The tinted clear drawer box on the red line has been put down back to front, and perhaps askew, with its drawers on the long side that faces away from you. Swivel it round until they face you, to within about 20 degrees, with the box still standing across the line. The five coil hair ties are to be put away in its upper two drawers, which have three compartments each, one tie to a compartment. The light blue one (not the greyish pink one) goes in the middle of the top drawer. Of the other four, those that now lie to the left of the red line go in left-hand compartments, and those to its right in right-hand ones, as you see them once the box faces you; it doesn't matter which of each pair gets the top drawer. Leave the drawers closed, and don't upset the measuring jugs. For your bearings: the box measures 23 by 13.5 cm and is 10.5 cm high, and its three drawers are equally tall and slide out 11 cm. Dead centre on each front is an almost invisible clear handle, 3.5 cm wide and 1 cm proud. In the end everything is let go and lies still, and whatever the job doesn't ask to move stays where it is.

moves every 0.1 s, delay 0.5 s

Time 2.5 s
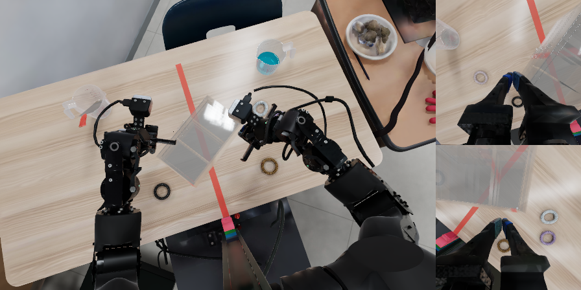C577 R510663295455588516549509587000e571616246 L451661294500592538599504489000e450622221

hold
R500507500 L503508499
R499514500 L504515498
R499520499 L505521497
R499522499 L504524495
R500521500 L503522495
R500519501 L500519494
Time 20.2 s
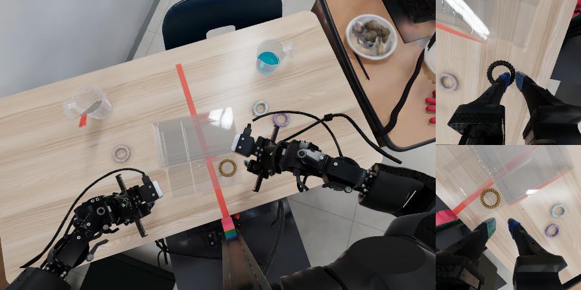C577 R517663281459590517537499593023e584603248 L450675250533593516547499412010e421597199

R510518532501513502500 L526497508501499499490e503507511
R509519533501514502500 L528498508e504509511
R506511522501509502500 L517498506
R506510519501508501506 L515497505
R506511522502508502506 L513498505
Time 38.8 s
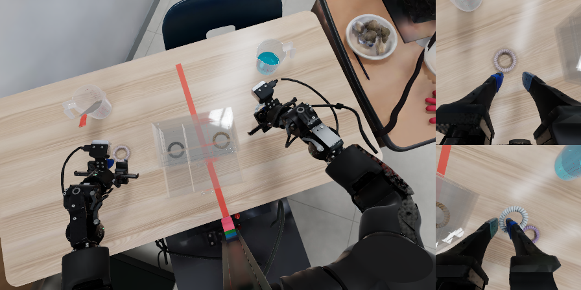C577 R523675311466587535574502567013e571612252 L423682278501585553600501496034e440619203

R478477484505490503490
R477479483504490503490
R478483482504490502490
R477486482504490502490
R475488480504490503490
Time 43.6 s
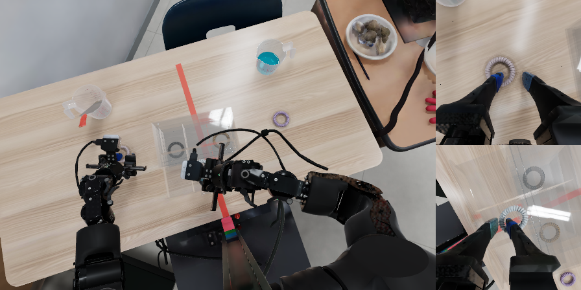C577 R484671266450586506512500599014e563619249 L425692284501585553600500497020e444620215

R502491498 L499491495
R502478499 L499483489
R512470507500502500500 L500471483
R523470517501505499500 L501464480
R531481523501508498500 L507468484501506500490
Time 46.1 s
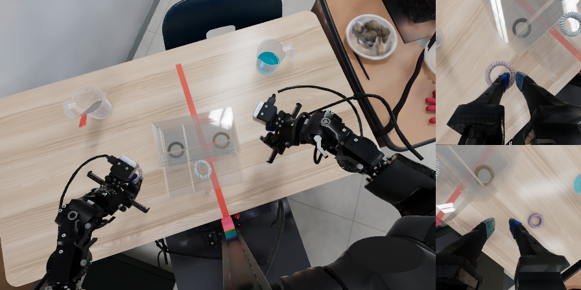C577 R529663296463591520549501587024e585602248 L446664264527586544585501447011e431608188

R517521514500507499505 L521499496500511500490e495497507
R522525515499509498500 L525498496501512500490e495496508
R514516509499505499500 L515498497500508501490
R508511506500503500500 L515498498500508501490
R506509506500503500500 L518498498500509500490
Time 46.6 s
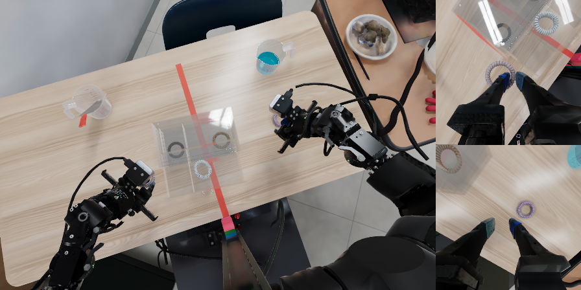C577 R540672303468592523560501580027e584604248 L456663261534586538574500433011e429606190

R507510505500503499500 L521498497501510499490
R505508504 L516499498501508500490e496497509
R503505503500501500500 L511499499500505500490e494495509
R501502501 L508498499500504500490
L507498499500504500490
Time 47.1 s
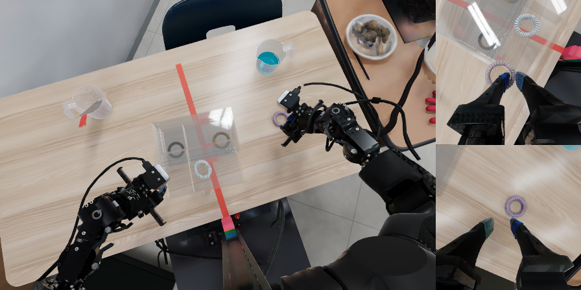C577 R546679307472593524567501575028e581606249 L464663259538587532564500423011e428606192

L508499498500504500490
L508499499500504500490
L509499499500504500490e496496508
L508498500501504500490e495495508
L504498499
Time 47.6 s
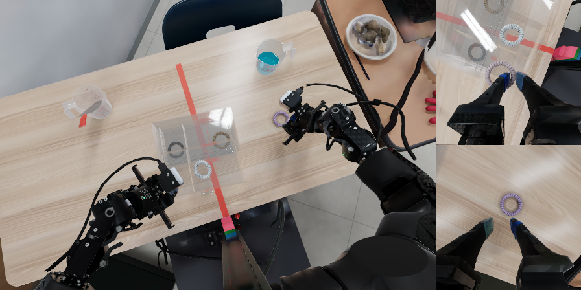C577 R548681308473593525568500573028e580607250 L469663258541587528556501417011e427606195

hold
hold
hold
hold
hold
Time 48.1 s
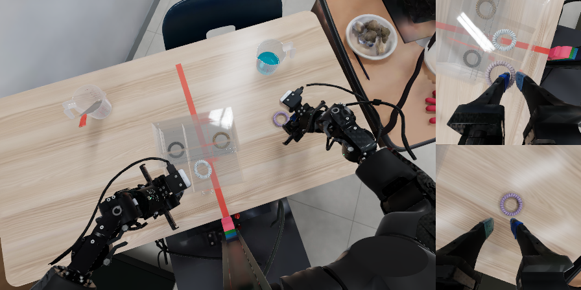C577 R548681308473593525568500573028e579608250 L473663257543587526551500414011e427606198

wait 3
R496508503 L500505504
R493516505 L500511508
R491522504 L500515508
R493522505 L500515506
R495518504 L499517504e501502510
R498513503 L498519504e500501511
R501509502 L497516503
R501507501 L498512502
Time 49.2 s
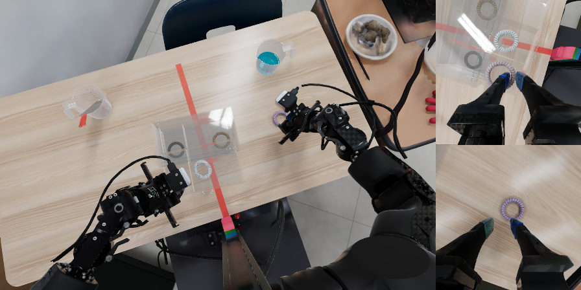C577 R545686310472593526568500574028e576609252 L473666260543586527551501414011e427607199

R501504500499500500472 L500506501500500500514
R501502499499500500472 L499504500499500501509
R502500500500500499484 L500502500499500501506
R501500499500500500491
R502501499500500500491
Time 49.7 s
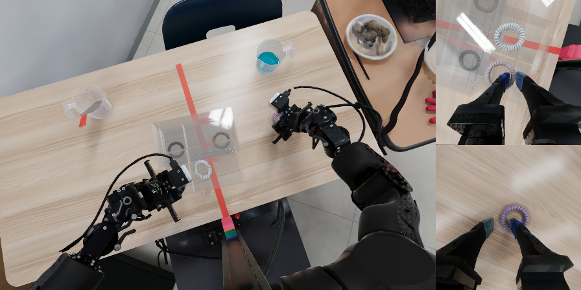C577 R543692312472593526568500573028e569612255 L473672262543586526551501414011e428608202

R501500499500500500491
R501489499 L498491499
R501478499 L497481499
R498470496501498500491 L492476498501498500507e486481497
R493468489500496499491 L485478498501496501507e485478495
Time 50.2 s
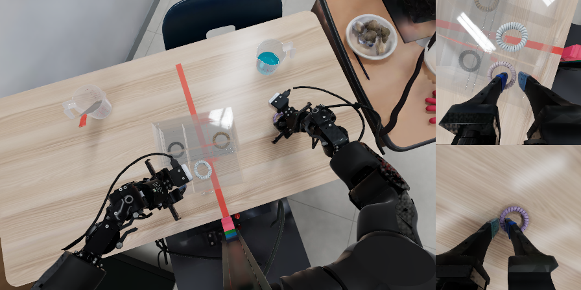C577 R543692312472593525568500573010e570612255 L473673262542587526551501414019e428608202

R490472486500495500491 L484484495500497502505
R486476483501493501491 L481491493499496502519
R484479477500491500491 L475496491498493502518
R481480473499490500491 L471498490498491502510
R488486483500494500491 L483498493499494501500
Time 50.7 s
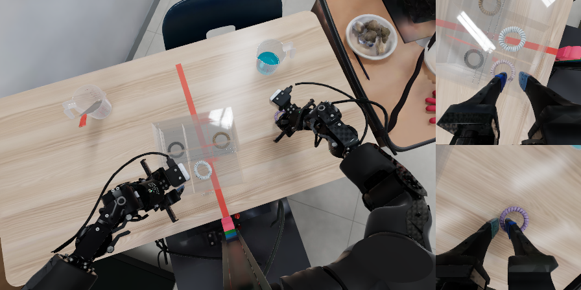C577 R542682309472593524566500575010e575609252 L469666261541587527553501415025e425604201

R489487483500494500491 L483498494499495502518
R487484478500492499491 L479498492499494501518
R481480473500490500491 L471498490499492503510
R488487482500494500491 L481499494499494502500
R487489482500494500491 L487499496499496501509
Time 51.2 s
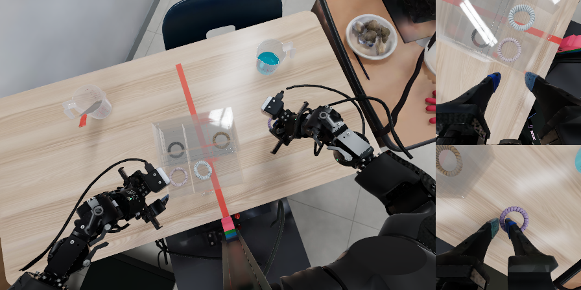C577 R533672300468593520555501584010e582605249 L458664256534590527562501421043e421596196

R485489477500492499491 L489499496499496500509
R478486471500489500491 L485500495499495501506
R487491481499493500491 L489500497500496501500
R485495481499493500491 L495499499
R481496477500492500491
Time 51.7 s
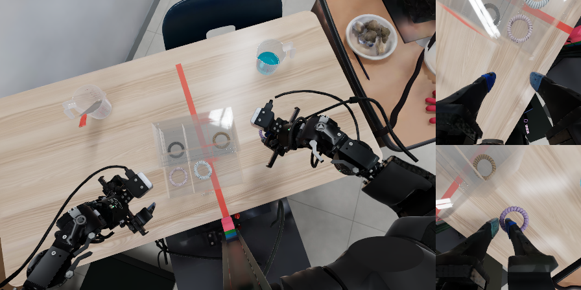C577 R526664290466593516543500590010e584603247 L450663253530591529568500427066e419590193

R472494470500489501491
R482496481500493500491
R483500483499494500491
R484502486500494500491
R480502482500493501491
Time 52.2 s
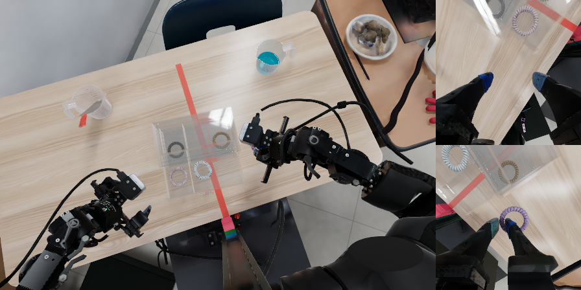C577 R518660280465593511531500595010e584604247 L446663252528591529571501430069e419588192

R485502486500495500491
R488501489500496500491
R493501494
R494501495500498500491
R494501495
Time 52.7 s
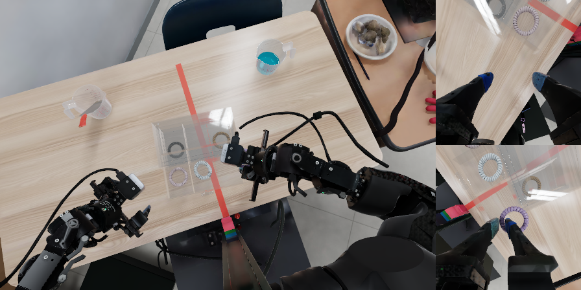C577 R510661270464593507519501598010e580608247 L446663252528591530572501430069e419588192

R494501495500498500491
R495501495
R494501495500498500491
R494502495
R496501497
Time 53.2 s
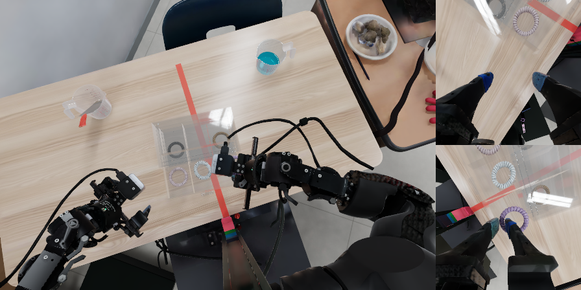C577 R505661266463593505514501599010e577611247 L446663252528591530571501430069e419588192

hold
hold
hold
hold
R497506503500499500491
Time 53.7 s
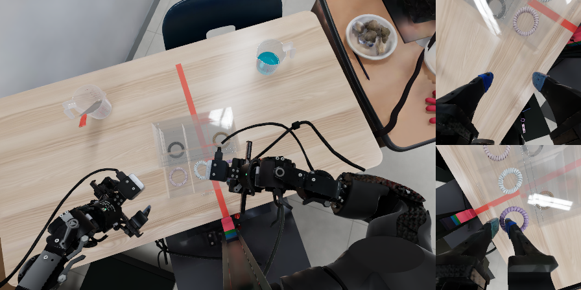C577 R503662264462593503511501599010e575613247 L446663252528591530571501430069e419588192

R495511506
R495514507
R496514506
R498515504
R499517504
R500515503
R500512501
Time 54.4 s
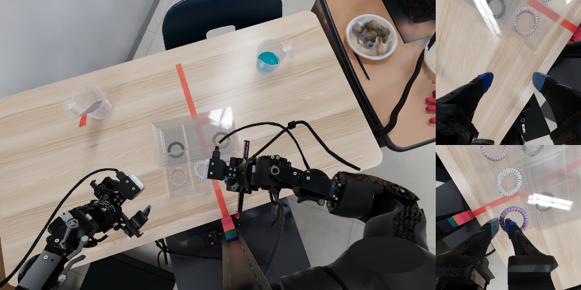C577 R501665266463593504512501599010e573614248 L446663252528591530571501430069e419588192

R500506500500499500514
R499503499500499500510
R499501499499499500508
hold
hold
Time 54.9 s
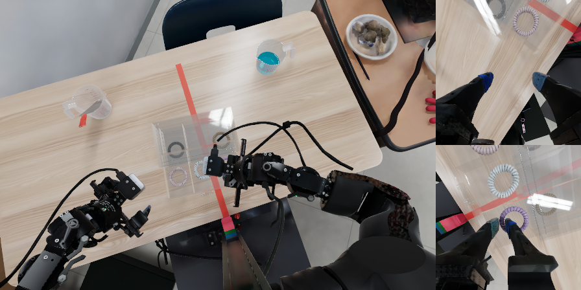C577 R501672268463593504512500599010e571615248 L446663252528591530571501430069e419588192

hold
R502490499
R503480500
R507474495500503502496
R511475489499506502500
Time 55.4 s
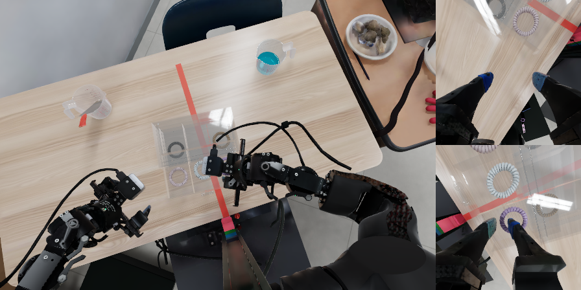C577 R500672268463593504511500599019e571615248 L446663252528591530571501430069e419588192

R517487476495509502490
R518497469493511502492
R515501474495509501500
R511506479497509501493
R511511481499512502493
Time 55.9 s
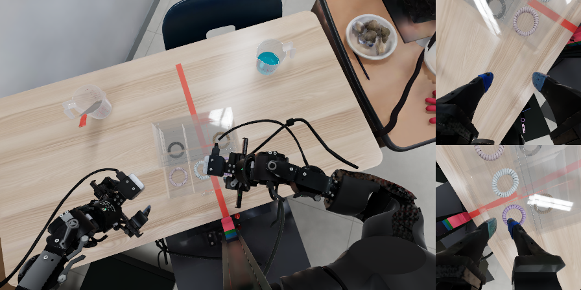C577 R503664266462592503514502599017e574613247 L446663252528591530571501430069e419588192

R509521488502511500500
R504526499505508498500
R498519516507508497500
R496508526507509497500e486514496
R493501534508509498500e485513500
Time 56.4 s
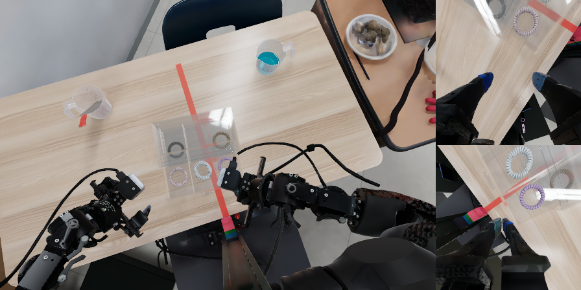C577 R509666255460591505532509594000e581611240 L446663252528591530571501430069e419588192

R494500538509509498500
R494500538509509498500
R494499538509509498500
R496499533507508498500
R497499528506506498500
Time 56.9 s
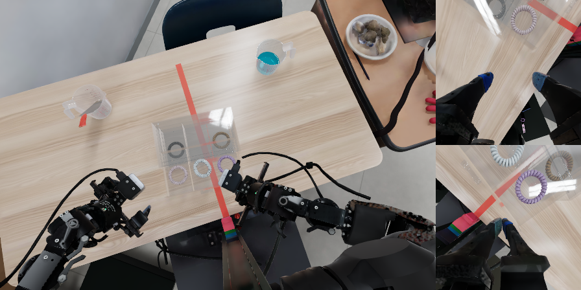C577 R508673263465591521546497589000e577615236 L446663252528591530571501430069e419588192

R498500521503504499500
R499500516
R501499508
R501499502
R503493493501500500515
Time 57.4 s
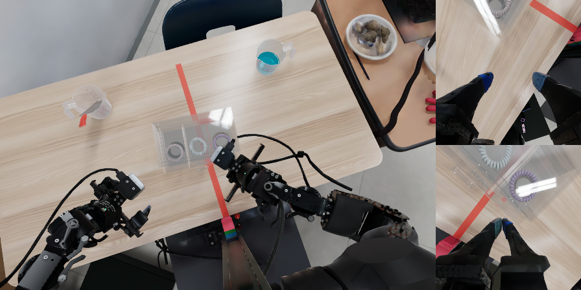C577 R505673277470589535555486583000e572618238 L446663252528591530571501430069e419588192

R505488484501500500515
R510482481500500500530
R514480481500500500520
R517476486500500500530e519489490
R519475488500500500521
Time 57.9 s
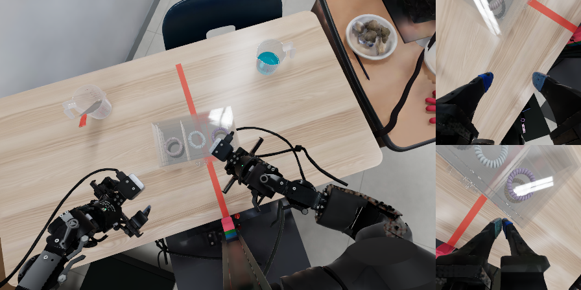C577 R505672280471588536556485581003e571618239 L446663252528591530571501430069e419588192

R518476492501501500525
R516480492500500499515
R509488495500500500508
R504495499
hold
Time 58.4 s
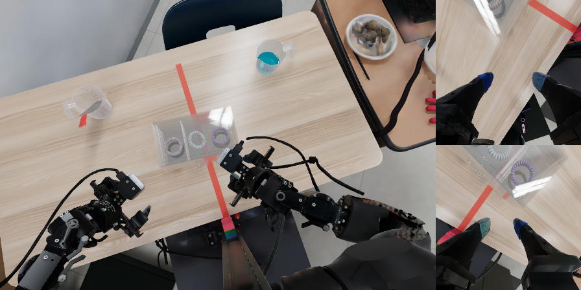C577 R511662272471588537556485581050e578615236 L446663252528591530571501430069e419588192

hold
hold
hold
hold
hold
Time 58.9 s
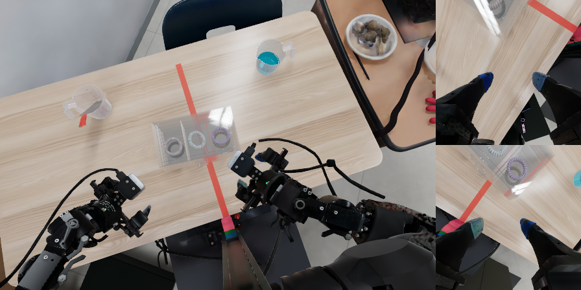C577 R515657270471589537556484581064e583611235 L446663252528591530571501430069e419588192

hold
hold
hold
hold
hold
hold
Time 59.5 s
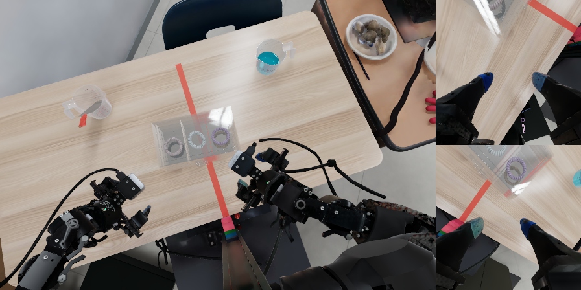C577 R516657270472589537556484581064e583610235 L446663252528591530571501430069e419588192

hold
hold
hold
hold
hold
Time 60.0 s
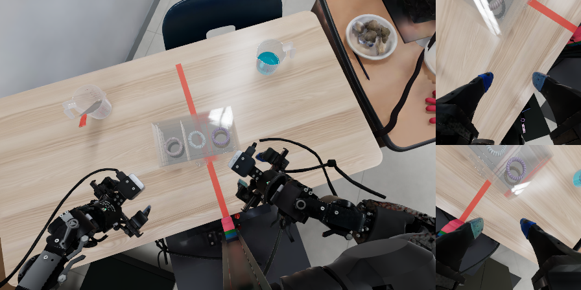C577 R516657270472588537556484581064e583610235 L446663252528591530571501430069e419588192

done
